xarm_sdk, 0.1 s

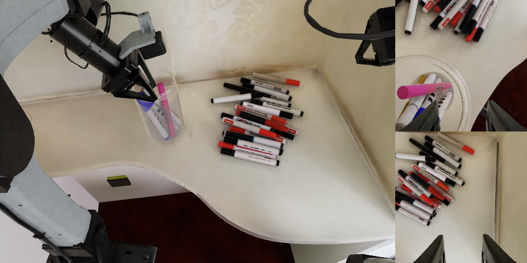R 316 -205 294, 45 17 -87, 34 -94 -1, 32. L 300 168 191, 6 -58 -81, -94 -31 16, 41. Camera -57 -6 600, 54 13 -83, 15 -99 -6
right.set_servo_cartesian([315.5, -205.5, 294.1, -179.3, -29.1, 19.3])
right.set_gripper_position(274)
left.set_servo_cartesian([300.0, 167.6, 190.5, 169.0, -34.3, -65.3])
left.set_gripper_position(352)

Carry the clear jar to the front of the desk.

right.set_gripper_position(276)
left.set_servo_cartesian([298.2, 156.6, 172.0, 168.6, -34.1, -65.6])
left.set_gripper_position(364)
